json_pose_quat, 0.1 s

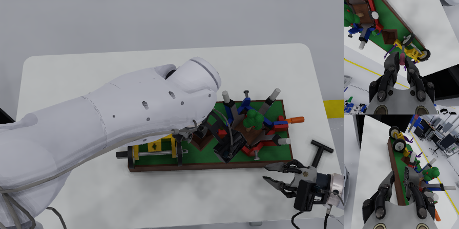R 331 -184 158, 37 91 -18, 85 -26 45, 22. L 415 11 254, 2 -7 -100, -67 74 -7, 13. Camera 139 72 1019, 39 -2 -92, -6 -100 0
{"right": {"position": [0.331, -0.184, 0.158], "rotation": [0.220, -0.519, -0.567, -0.600], "gripper": 0.022}, "left": {"position": [0.415, 0.011, 0.254], "rotation": [0.005, 0.361, -0.932, 0.038], "gripper": 0.013}}

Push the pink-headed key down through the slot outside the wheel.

{"right": {"rotation": [0.219, -0.519, -0.568, -0.601], "gripper": 0.023}, "left": {"position": [0.419, 0.019, 0.256], "rotation": [0.000, 0.273, -0.962, 0.026], "gripper": 0.000}}
